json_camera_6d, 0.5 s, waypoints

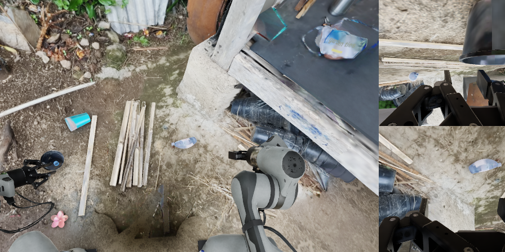R 211 110 973, -19 3 98, -98 -2 -19, 88. L -620 191 1096, 58 -16 80, -54 -80 24, 39. Camera 1241, 15 -47 -87
{"right": {"position": [0.211, 0.110, 0.973], "rotation": [-0.010, 1.000, -0.029, -0.983, -0.015, -0.185], "gripper": 0.088}, "left": {"position": [-0.620, 0.191, 1.096], "rotation": [-0.602, 0.576, 0.553, -0.545, -0.803, 0.242], "gripper": 0.039}}

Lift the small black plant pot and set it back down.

{"right": {"position": [0.211, 0.110, 0.973], "rotation": [-0.010, 1.000, -0.029, -0.983, -0.015, -0.185], "gripper": 0.088}, "left": {"position": [-0.617, 0.196, 1.122], "rotation": [-0.602, 0.575, 0.554, -0.543, -0.804, 0.243], "gripper": 0.000}}
